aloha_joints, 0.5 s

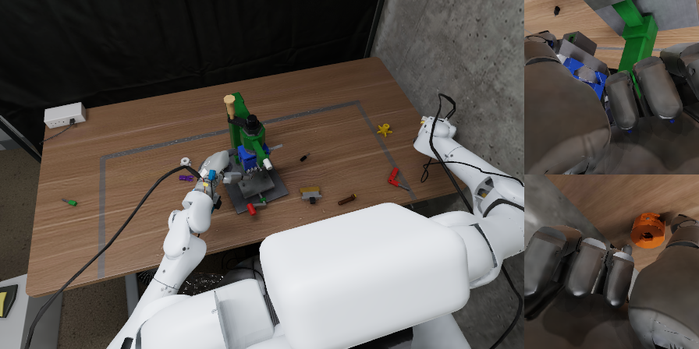R joints -41 -67 -27 -84 -1 -58 11, 499 -672 24, 1 -1 -100, -17 98 -1, 56, tips -69 -129 234, -66 -198 235, -30 -144 134, -9 -147 131, 10 -154 122. L joints 64 38 24 -133 29 26 -17, 473 18 153, 10 -65 -76, 98 18 -3, 56, tips -67 136 225, -68 208 227, -30 153 127, -9 155 124, 10 161 115. Camera -82 119 993, 52 -14 -84, -27 -96 0
[1.112, 0.669, 0.412, -2.317, 0.507, 0.454, -0.291, 0.59, -0.067, 0.136, 0.225, -0.068, 0.208, 0.227, -0.030, 0.153, 0.127, -0.009, 0.155, 0.124, 0.010, 0.161, 0.115, -0.717, -1.167, -0.471, -1.464, -0.015, -1.015, 0.192, 0.59, -0.069, -0.129, 0.234, -0.066, -0.198, 0.235, -0.030, -0.144, 0.134, -0.009, -0.147, 0.131, 0.010, -0.154, 0.122]

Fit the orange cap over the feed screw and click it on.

[1.112, 0.669, 0.413, -2.317, 0.507, 0.454, -0.291, 0.14, -0.067, 0.136, 0.225, -0.069, 0.208, 0.227, -0.030, 0.153, 0.127, -0.009, 0.155, 0.124, 0.010, 0.161, 0.115, -0.713, -1.148, -0.479, -1.436, -0.021, -0.998, 0.182, 0.62, -0.069, -0.129, 0.234, -0.066, -0.198, 0.235, -0.030, -0.144, 0.134, -0.009, -0.147, 0.131, 0.010, -0.154, 0.122]
